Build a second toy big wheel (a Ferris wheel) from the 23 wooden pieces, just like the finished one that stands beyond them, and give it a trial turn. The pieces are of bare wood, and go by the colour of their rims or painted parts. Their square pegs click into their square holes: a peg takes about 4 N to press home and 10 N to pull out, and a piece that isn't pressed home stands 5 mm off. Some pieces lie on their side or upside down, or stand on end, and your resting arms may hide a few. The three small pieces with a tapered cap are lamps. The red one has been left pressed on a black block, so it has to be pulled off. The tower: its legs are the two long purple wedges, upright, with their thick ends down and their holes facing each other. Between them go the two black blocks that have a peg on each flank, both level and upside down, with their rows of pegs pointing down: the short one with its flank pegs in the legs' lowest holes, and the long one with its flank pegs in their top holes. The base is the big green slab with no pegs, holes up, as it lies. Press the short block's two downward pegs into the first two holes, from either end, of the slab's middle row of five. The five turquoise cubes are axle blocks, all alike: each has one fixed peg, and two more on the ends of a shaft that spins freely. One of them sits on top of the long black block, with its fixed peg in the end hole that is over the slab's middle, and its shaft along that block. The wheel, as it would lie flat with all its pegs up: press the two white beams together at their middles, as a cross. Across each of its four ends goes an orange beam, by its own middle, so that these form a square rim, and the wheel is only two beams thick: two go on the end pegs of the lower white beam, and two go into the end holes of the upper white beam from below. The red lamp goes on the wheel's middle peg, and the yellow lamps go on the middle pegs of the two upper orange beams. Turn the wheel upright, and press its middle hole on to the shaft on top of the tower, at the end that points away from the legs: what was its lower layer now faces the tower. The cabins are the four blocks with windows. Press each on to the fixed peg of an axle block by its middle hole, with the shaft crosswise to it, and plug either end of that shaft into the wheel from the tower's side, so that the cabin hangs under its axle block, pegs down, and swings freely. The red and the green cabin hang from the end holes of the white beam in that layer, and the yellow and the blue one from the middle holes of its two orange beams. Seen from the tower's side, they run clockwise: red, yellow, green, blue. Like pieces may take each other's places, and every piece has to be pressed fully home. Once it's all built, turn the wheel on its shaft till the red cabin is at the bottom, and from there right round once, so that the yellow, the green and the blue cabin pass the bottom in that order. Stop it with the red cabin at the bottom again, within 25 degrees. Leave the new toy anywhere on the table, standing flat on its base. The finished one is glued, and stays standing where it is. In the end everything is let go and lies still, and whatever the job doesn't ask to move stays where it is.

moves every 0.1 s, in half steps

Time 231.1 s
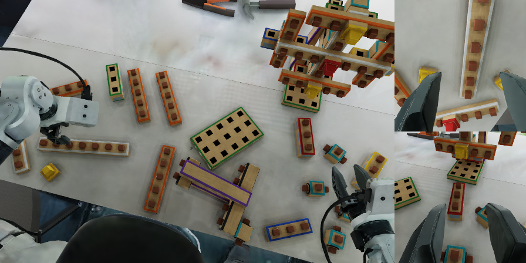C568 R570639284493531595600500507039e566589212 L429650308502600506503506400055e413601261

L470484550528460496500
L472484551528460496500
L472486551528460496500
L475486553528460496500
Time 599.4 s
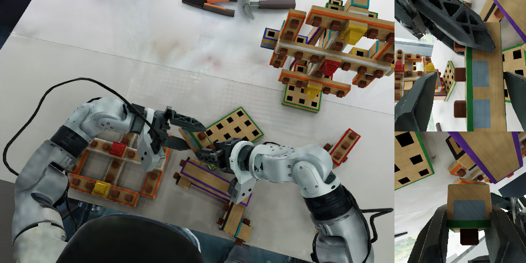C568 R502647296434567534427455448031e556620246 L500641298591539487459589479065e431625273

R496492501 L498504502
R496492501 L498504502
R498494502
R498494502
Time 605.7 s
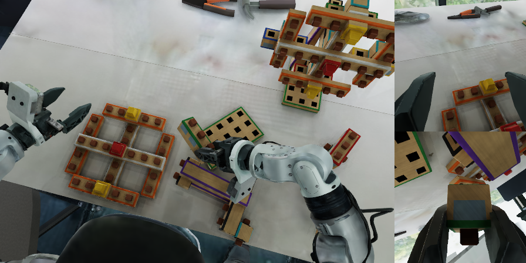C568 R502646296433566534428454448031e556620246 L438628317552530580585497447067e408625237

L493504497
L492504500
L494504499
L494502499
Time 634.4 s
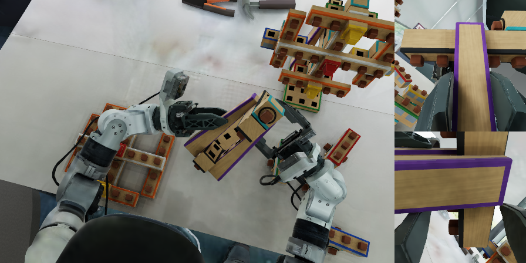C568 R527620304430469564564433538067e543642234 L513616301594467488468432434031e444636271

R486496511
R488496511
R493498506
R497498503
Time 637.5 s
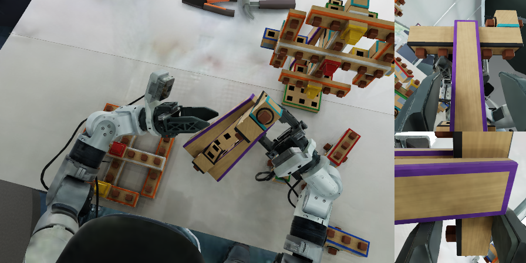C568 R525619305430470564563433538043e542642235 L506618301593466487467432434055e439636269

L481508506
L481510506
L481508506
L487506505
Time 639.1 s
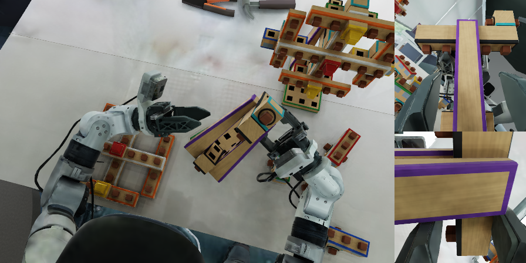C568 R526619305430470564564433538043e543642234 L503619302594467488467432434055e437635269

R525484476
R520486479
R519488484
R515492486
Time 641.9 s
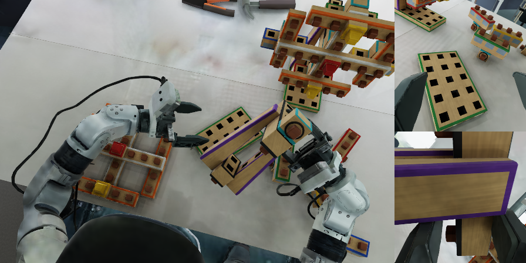C568 R533615298430470564564433538043e547641229 L503642309594531510518476405082e431632268

L499544513527488531500
L499542513528488533500
L497544513528488533500
R498508517503506485490 L496532511517492523500
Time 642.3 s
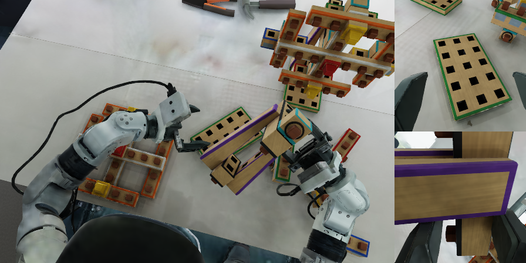C568 R533615298430470564563432538043e547640230 L503649310587545521527495404082e431632268

R498516535508510470490 L497514507508496510500
R496524548509514457490 L498504502
R497528550508516455490
R494530548507516456490
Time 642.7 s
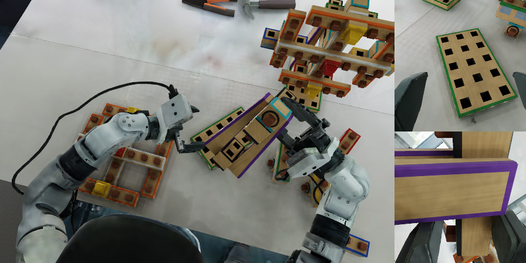C568 R533617306429482568548417529043e548637236 L503650310585547523527497404082e432632268

R495530550507516456490
R495528550508516455490
R495528550508516455490
R497528550508516455490
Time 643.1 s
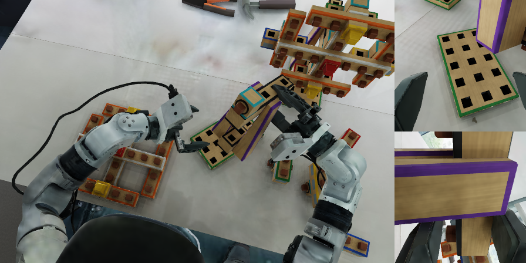C568 R532622315433497574527406521043e548634242 L503650311585547524528498404082e432632268

R499526549508516455490
R498524548509514457490
R497520542508512463490
R497516533506510470490
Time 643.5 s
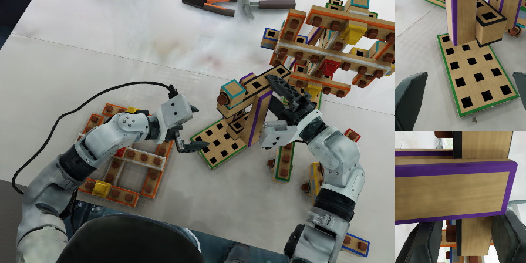C568 R532625323440509580505401515043e548631246 L503650311585547524528498404082e432632268

R497516521505506478490
R497514515505504487490
R496512511504502491490
R496510511503502493490
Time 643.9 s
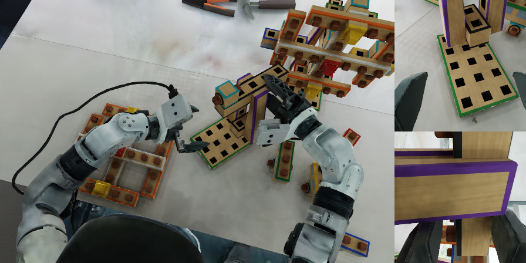C568 R533629325443513581497401514043e548630247 L503650311585547524528498404082e432632268

R496508509503500493490
R496508511505500493490
R496506509505500495490
R497502505
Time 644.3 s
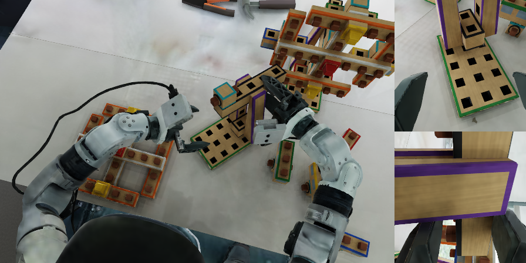C568 R532632326444514582494401513043e548630247 L503650311585547524528498404082e432632268

R497496503
R497494503
R497494503
R496494501
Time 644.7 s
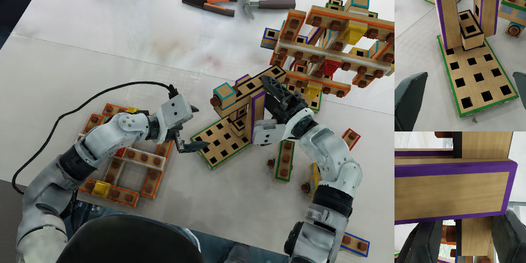C568 R532632326444514582494401513043e548630247 L503650311585547524528498404082e432632268

R496492501
R496492501
R496494501
R496494501
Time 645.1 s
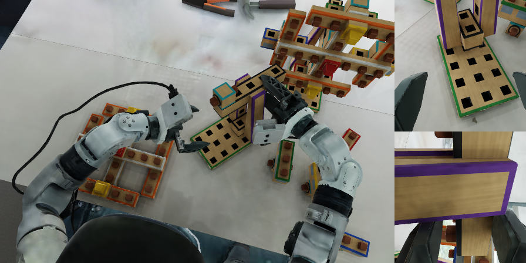C568 R532631326444514582494401512043e548630247 L503650311585547524528498404082e432632268

R498496500
hold
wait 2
R500502502
R502504502
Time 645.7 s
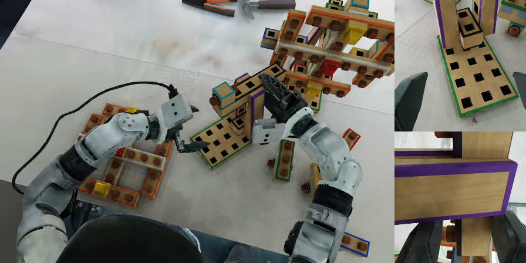C568 R532631327444513582494401511043e548629247 L503650311585547524528498404082e432632268

R502510502
R502518502
R504522501
R504526499
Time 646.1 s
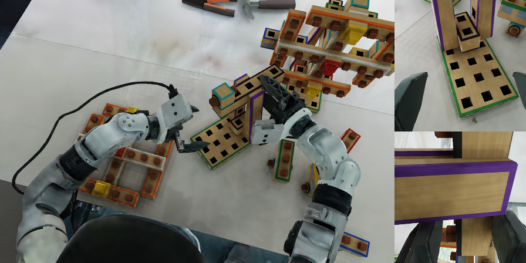C568 R532632327444511582495401510043e548629248 L503650311585547524528498404082e432632268

R506520501
R509520502
R513522503
R513522503495502497490
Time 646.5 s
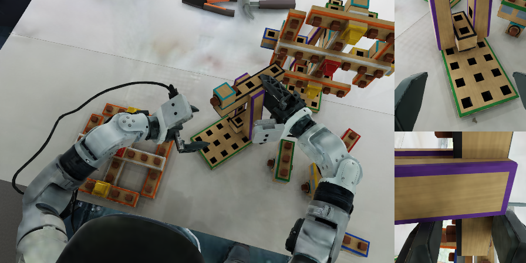C568 R532632328443509582496400508043e548628249 L503650311585547524528498404082e432632268

R507522503493502497490
R501522504493502497490
R498522500493502495490
R494522499493502495490
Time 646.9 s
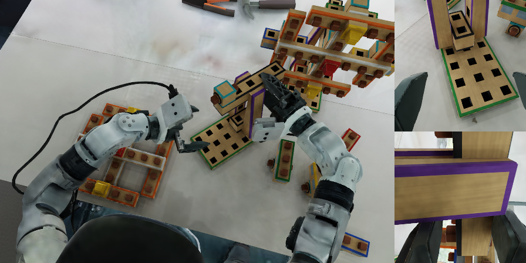C568 R532632329444509582496400508043e548627249 L503650311585547524528498404082e432632268

R500522490500500500490
R508520482503500505490
R511522483
R511520485500500502490
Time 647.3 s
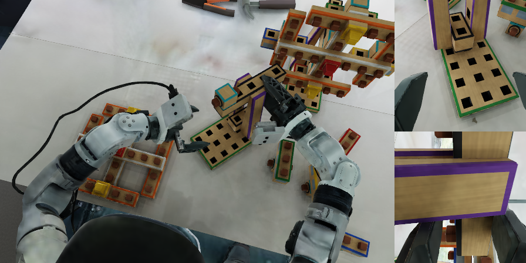C568 R532632327444503583500400503043e549629247 L503650311585547524528498404082e432632268

R511520485502500502490
R515520482503502503490
R513520487500502502490
R508514490
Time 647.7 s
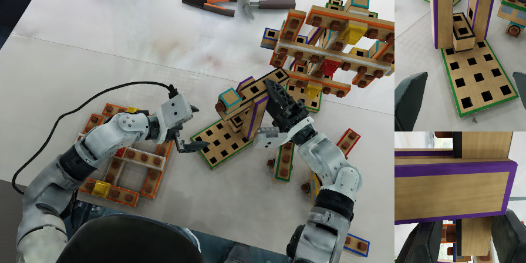C568 R534632325444497583503400499043e549630246 L503650311585547524528498404082e432632268

R507510492495500497490
R507510494495500497490
R505512495
R505512497
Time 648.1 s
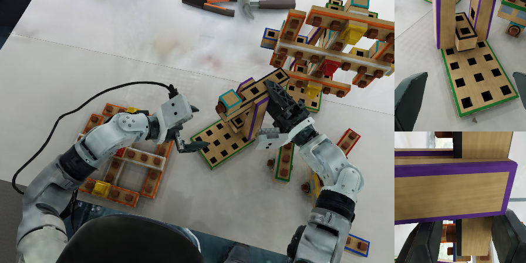C568 R534632325443498582502400499043e549630246 L503650311585547524528498404082e432632268

R505512497
R505512497
R505512497
R506512499
R504510499
R502510500
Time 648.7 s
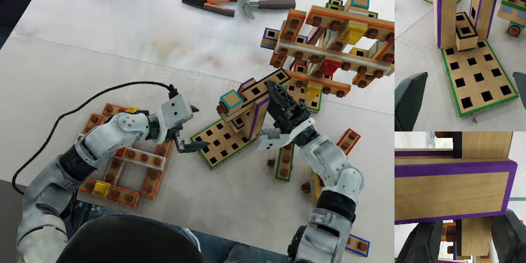C568 R534632325443497582503400499043e550630246 L503650311585547524528498404082e432632268

R502510500
R500510500
R500508498
R502508500
R500508500
R500508500
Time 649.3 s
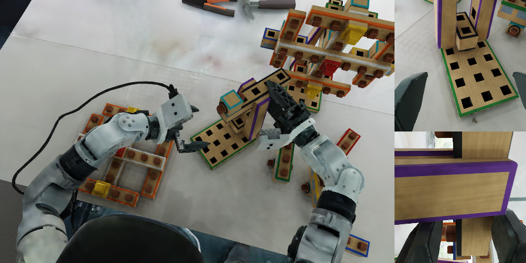C568 R534632324443498582503400499043e550630246 L503650311585547524528498404082e432632268

R500506500
R500506500
R500506500
R500490500
R500476500
R500472500
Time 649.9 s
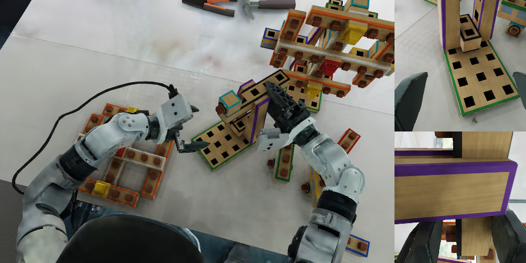C568 R534634324443504582499400504043e550630246 L503650311585547524528498404082e432632268

R500460500508500507490
R501460496517500511490
R504462491523500513490
R503462493521500514490
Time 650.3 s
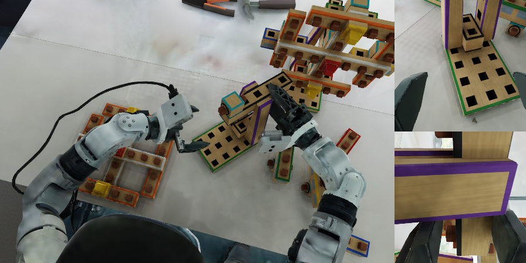C568 R536634323444502583501400503043e550631244 L503650311585547524528498404082e432632268

R501466494521498510490
R503468493521498512490
R506472490523498513490
R504474491521500512490
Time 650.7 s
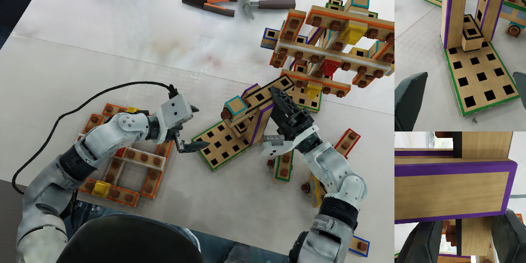C568 R536634322444496583504400498043e550631243 L503650311585547524528498404082e432632268

R501474496516500509490
R500472498513500505490
R498472500511498506490
R498472500511498506490
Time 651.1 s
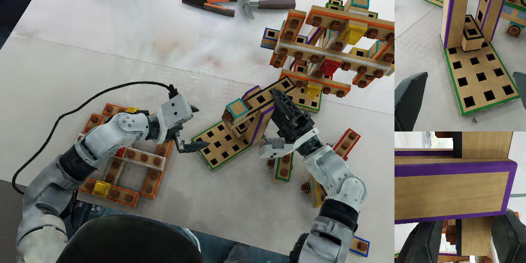C568 R537634321444493583506400495043e550631243 L503650311585547524528498404082e432632268

R498472502510500506490
R498472502510500506490
R498472502510500506490
R498476500510500506490
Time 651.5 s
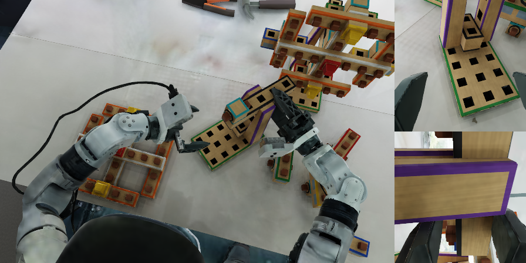C568 R537633321444492583506400495043e550631243 L503650311585547524528498404082e432632268

R498480500509500504490
R498488500
R500496502
hold
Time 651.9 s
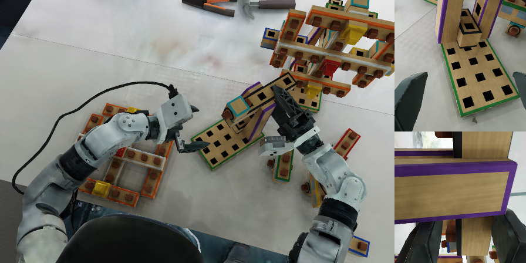C568 R536630321444487582508401490043e550631243 L503650311585547524528498404082e432632268

hold
R502504500
R502504500
hold
hold
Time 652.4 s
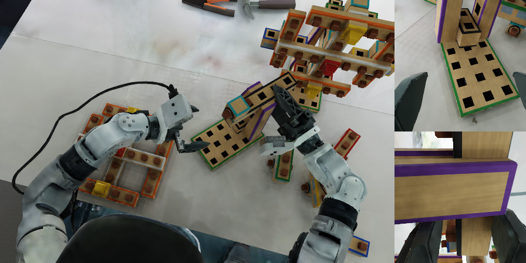C568 R536630321445487582508401490043e550631243 L503650311585547524528498404082e432632268

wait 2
R499502496
R498504492
R496502493
R497498495
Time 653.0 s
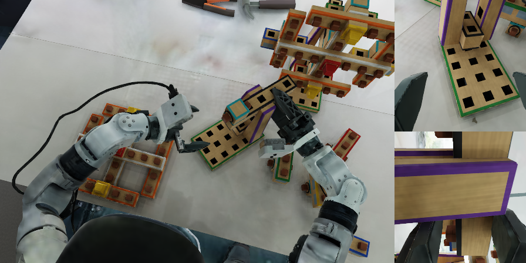C568 R536631320444489582507401491043e550632242 L503650311585547524528498404082e432632268

R498500498
R498508498
R498516498
R498524500
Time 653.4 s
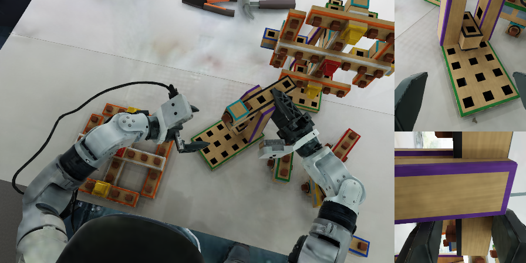C568 R536632320445487582508401489043e550632242 L503650311585547524528498404082e432632268

R502522502
R505518505
R509518504495498497490
R510516506493498497490
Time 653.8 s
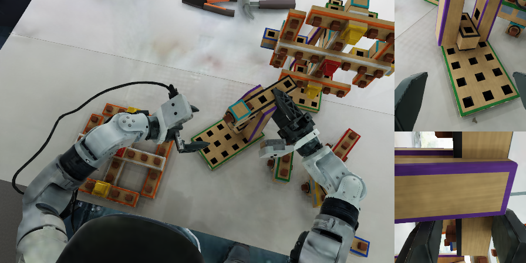C568 R537632321444485581509401488043e551630243 L503650311585547524528498404082e432632268

R506518501493500497490
R505518495493502497490
R505516485495502497490
R505516478495502497490
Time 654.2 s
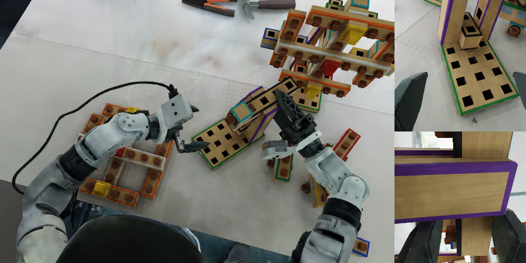C568 R538633320444486582509401489043e551630243 L503650311585547524528498404082e432632268

R498516490489500494490
R489508507484500491490
R490510508486500493490
R492508510489500494490
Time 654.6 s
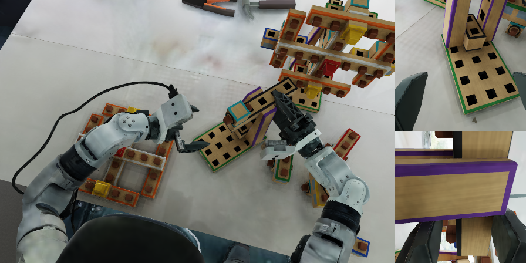C568 R537634320444493582504400494043e551631242 L503650311585547524528498404082e432632268

R492508510489500494490
R491508514489500494490
R490508512491500496490
R490504512493500497490
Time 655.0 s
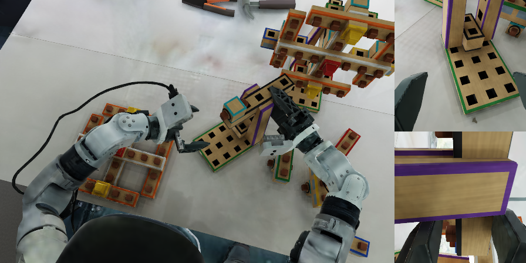C568 R536634322443498582501400498043e551630243 L503650311585547524528498404082e432632268

R490500510
R492500508
R495500503
R494500501
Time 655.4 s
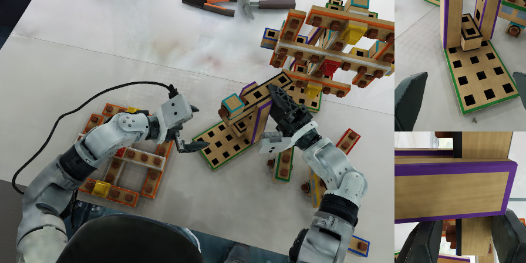C568 R536634323444500583500400500043e550630244 L503650311585547524528498404082e432632268

R494500501
R494500501
R494500501
R496500501
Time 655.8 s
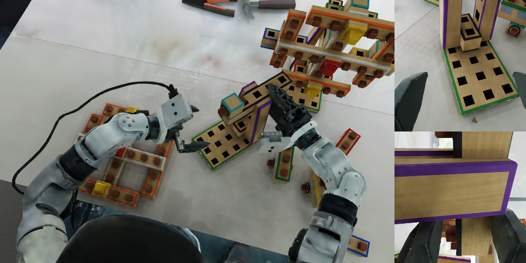C568 R535634323444500583501400501043e550630244 L503650311585547524528498404082e432632268

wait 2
R500514498495500497490
R500528498490500494490
R500548498484500491490
R499566496479500488490
R501582494474500485490
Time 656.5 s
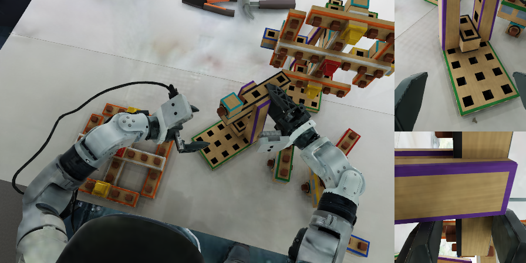C568 R535634324444500583501400501043e550630245 L503650311585547524528498404082e432632268

R502594491469500482490
R504586491472500484490
R504584489472502484490
R504560489479502488490
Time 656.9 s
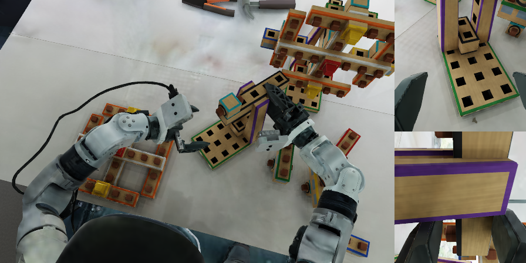C568 R534635324443501582499400501043e550629246 L503650311585547524528498404082e432632268

R504540489487502495490
R507522492494502499490
R507504492501500504490
R505508495
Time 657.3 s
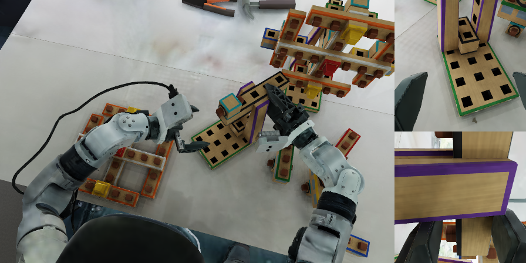C568 R534635324443500582500400501043e550630245 L503650311585547524528498404082e432632268

R505510495
R505510495
R503510497
R503510497
R503510497
R503510497
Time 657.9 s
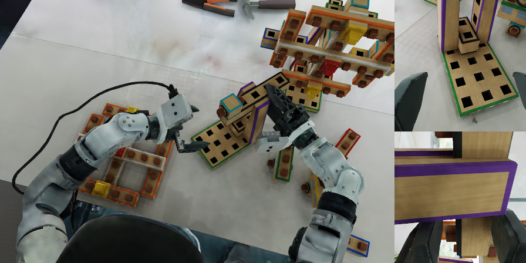C568 R535635324443500582501400500043e550630245 L503650311585547524528498404082e432632268

R503510497
R503510497
R503510497
R502508500
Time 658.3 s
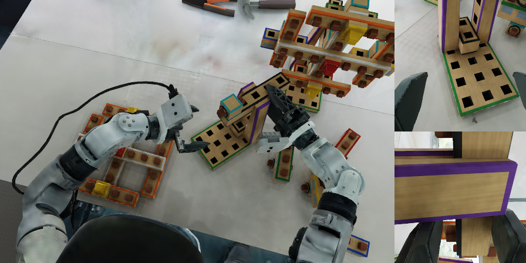C568 R535635324443499582501400500043e550630245 L503650311585547524528498404082e432632268

R502508500
R502508500
R502506500
R502506500
R502506500
R502506500
R503534495488502492490
R503564493479500486490
R502588491471500482490
R502608489464500477490
R501606487465502479490
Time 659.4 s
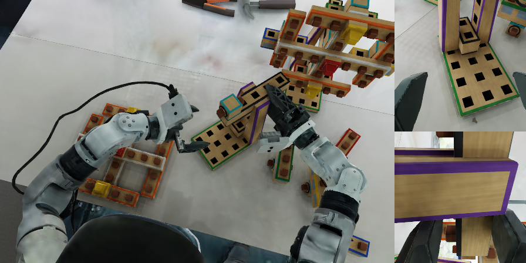C568 R535635324442500582500400500043e551629246 L503650311585547524528498404082e432632268

R501600487467502481490
R501598487467502481490
R502572489475502487490
R500548492484502493490
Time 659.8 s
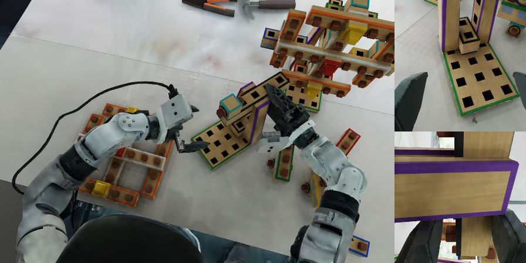C568 R535635324442500582499400499043e551628246 L503650311585547524528498404082e432632268

R501524494491502498490
R500500498501502504490
R502504498
R502512498
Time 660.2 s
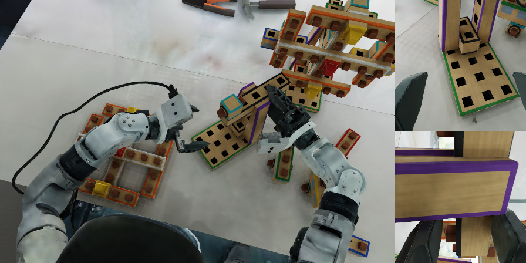C568 R535635324443499582500400499043e550629245 L503650311585547524528498404082e432632268

R500514498
R500514498
R500514498
R500514498
R500514498
R500516498
R501540496486500493490
R503566493477500487490
R502594491469500480490
R504620489459502474490
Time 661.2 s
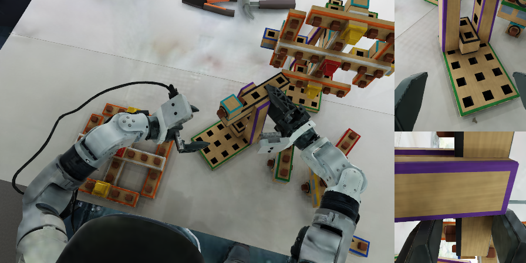C568 R535635324442500581499400499043e551628246 L503650311585547524528498404082e432632268

R505640487452502470490
R505634485455504473490
R504632483456504475490
R505596485467504483490
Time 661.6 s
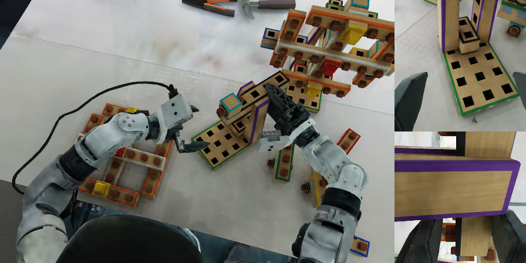C568 R535635324441500581498400499043e551627247 L503650311585547524528498404082e432632268

R503562487479504490490
R504532491491504498490
R503502495501504506490
R502504498
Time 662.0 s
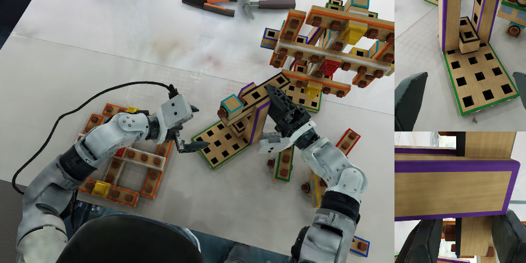C568 R535635324443499582499400498043e551628245 L503650311585547524528498404082e432632268

R502512498
R500518498494500499490
R500518498494500499490
R500518498494500499490
R498516498
R498516498
R498516498
R498516498
R499542496486500491490
R500566492478502484490
